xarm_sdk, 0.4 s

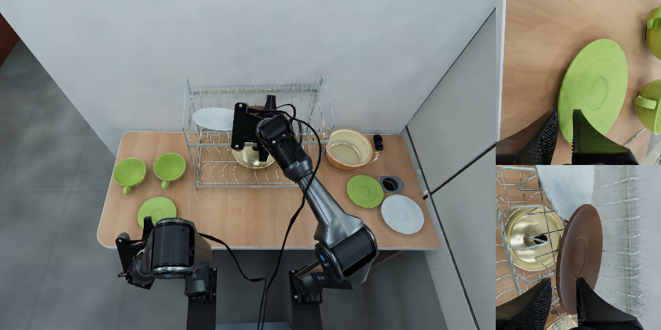R 355 -16 299, 65 5 -75, 75 -11 65, 23. L 143 306 26, 69 12 -71, 69 16 70, 16. Camera -141 29 936, 51 -1 -86, 1 -100 1
right.set_servo_cartesian([354.5, -15.9, 298.7, 139.4, -6.3, 87.2])
right.set_gripper_position(201)
left.set_servo_cartesian([143.0, 305.6, 26.5, 135.3, 1.3, 101.3])
left.set_gripper_position(134)

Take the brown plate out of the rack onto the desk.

right.set_servo_cartesian([353.7, -19.9, 297.6, 140.0, -5.9, 87.1])
right.set_gripper_position(207)
left.set_servo_cartesian([142.8, 305.8, 26.6, 135.3, 1.3, 101.3])
left.set_gripper_position(128)
